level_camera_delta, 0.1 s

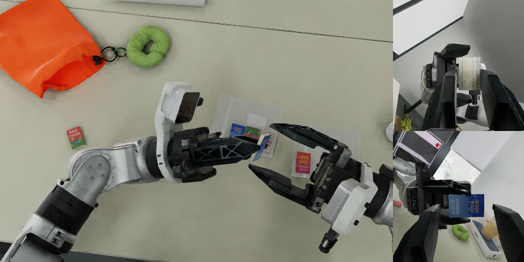R 79 501 173, -92 -15 37, 38 -60 70, 47. L 63 501 181, 86 -52 -5, -49 -77 -41, 20. Camera 689, 0 93 36, 100 0 0

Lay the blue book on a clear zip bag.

R500500500500500500498 L500500500500500500488
